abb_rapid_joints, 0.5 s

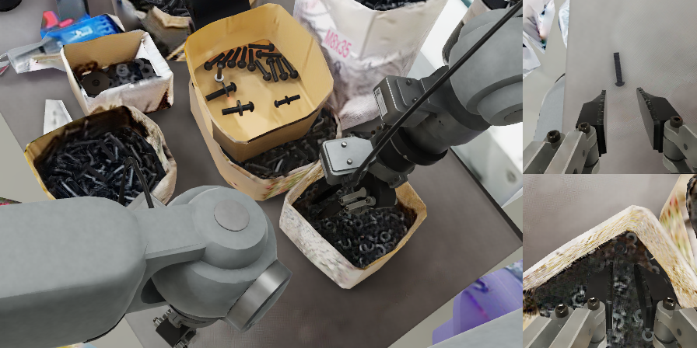R joints -127 -48 56 122 75 -16 -5, 316 -81 51, 6 40 -91, 99 -16 0, 20. L joints 159 48 -95 -132 -162 -30 -70, 235 108 40, 1 0 -100, 43 -90 0, 25. Camera 68 187 860, 35 -24 -90, -38 -92 10
T_ROB_R: MoveAbsJ [-127.1,-48.3,56.4,122.1,74.6,-15.8,-5.1], vmax, fine, tool0;
T_ROB_R: g_MoveTo 20.4;
T_ROB_L: MoveAbsJ [159.4,48.2,-94.7,-131.9,-161.5,-29.8,-70.0], vmax, fine, tool0;
T_ROB_L: g_MoveTo 24.8;

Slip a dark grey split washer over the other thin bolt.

T_ROB_R: MoveAbsJ [-129.7,-49.1,56.5,120.5,73.9,-14.6,-3.9], vmax, fine, tool0;
T_ROB_R: g_MoveTo 22.0;
T_ROB_L: MoveAbsJ [162.0,47.6,-93.6,-128.7,-160.1,-29.6,-67.4], vmax, fine, tool0;
T_ROB_L: g_MoveTo 24.3;
